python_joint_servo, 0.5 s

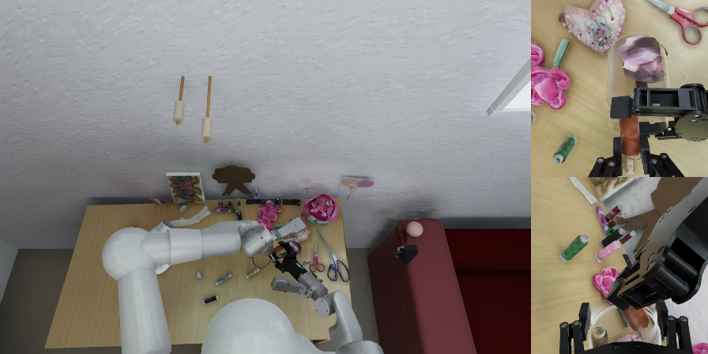R joints -28 15 -9 -114 -44 -11 23, 380 -74 119, 76 57 -30, 57 -37 74, 66. L joints -94 14 112 -96 -123 49 32, 376 -49 142, 15 -19 -97, -86 -51 -3, 18. Camera 43 -19 1314, 48 -1 -88, -5 -100 -1
right.servo_j([-0.486, 0.262, -0.155, -1.990, -0.760, -0.191, 0.401])
right.gripper.move(0.066)
left.servo_j([-1.635, 0.240, 1.946, -1.669, -2.152, 0.857, 0.561])
left.gripper.move(0.018)

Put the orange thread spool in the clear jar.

right.gripper.move(0.044)
left.servo_j([-1.630, 0.189, 1.983, -1.619, -2.144, 0.830, 0.524])
left.gripper.move(0.000)
